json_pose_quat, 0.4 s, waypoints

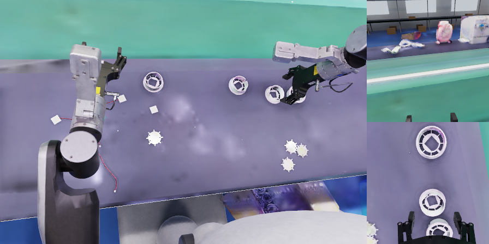R 400 -273 63, 4 13 -99, 95 -30 0, 69. L 465 234 147, 95 -14 -27, -15 -99 -2, 69. Camera 158 191 707, 23 -22 -95, -10 -98 20
{"right": {"position": [0.400, -0.273, 0.063], "rotation": [0.041, -0.804, -0.590, -0.056], "gripper": 0.069}, "left": {"position": [0.465, 0.234, 0.147], "rotation": [0.036, 0.794, -0.065, 0.603], "gripper": 0.069}}

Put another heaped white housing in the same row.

{"right": {"position": [0.400, -0.269, 0.028], "rotation": [0.041, -0.807, -0.587, -0.057]}}
